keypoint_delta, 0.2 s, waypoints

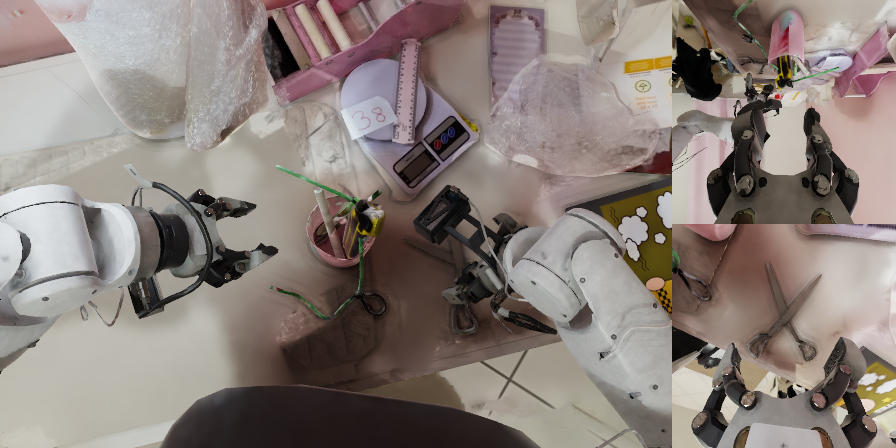R 191 943 175, -21 96 19, 68 0 74, 120. L -95 781 179, 65 72 23, -34 1 94, 49. Camera 1013, 0 97 24, 100 0 0

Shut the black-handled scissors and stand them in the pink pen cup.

R498502500502501500501499501 L497497499499500505502500496
